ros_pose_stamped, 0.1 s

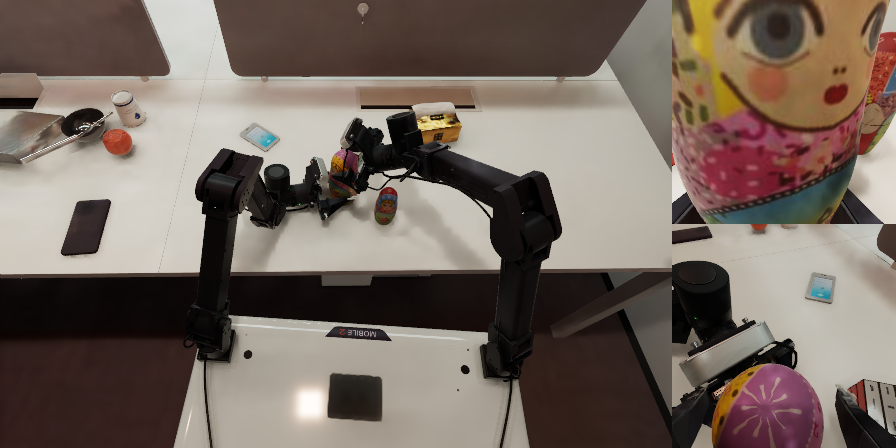R 420 52 140, 27 81 -52, 95 -31 1, 86. L 417 49 38, 32 -94 -10, -95 -33 1, 73. Camera -187 45 866, 51 2 -86, 6 -100 1
right_pose: {position: {x: 0.4201, y: 0.0520, z: 0.1398}, orientation: {x: -0.702, y: -0.516, z: -0.400, w: 0.285}}
right_gripper: {position: 0.0865}
left_pose: {position: {x: 0.4174, y: 0.0489, z: 0.0378}, orientation: {x: 0.606, y: -0.426, z: 0.544, w: 0.393}}
left_gripper: {position: 0.0729}

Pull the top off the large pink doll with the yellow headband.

right_pose: {position: {x: 0.4200, y: 0.0513, z: 0.1373}, orientation: {x: -0.702, y: -0.516, z: -0.398, w: 0.286}}
right_gripper: {position: 0.0873}
left_pose: {position: {x: 0.4176, y: 0.0488, z: 0.0378}, orientation: {x: 0.606, y: -0.426, z: 0.544, w: 0.393}}
left_gripper: {position: 0.0581}
